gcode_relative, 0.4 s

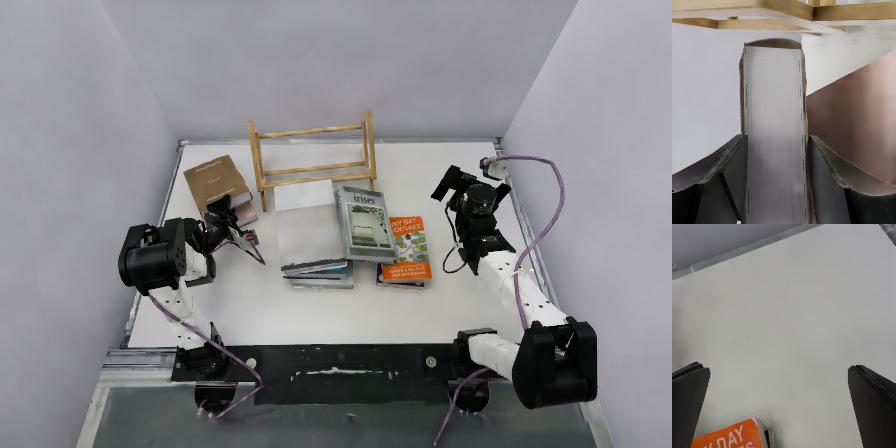R 379 -311 228, 95 -24 -22, -28 -94 -19, 86. L 423 308 102, 86 -49 -13, -20 -10 -97, 39. Camera -171 8 956, 52 0 -85, -1 -100 0

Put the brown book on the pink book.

T2 G91 G1 X1.1 Y0.5 Z-4.9 A-1.7 B3.5 C0.0 S64.2
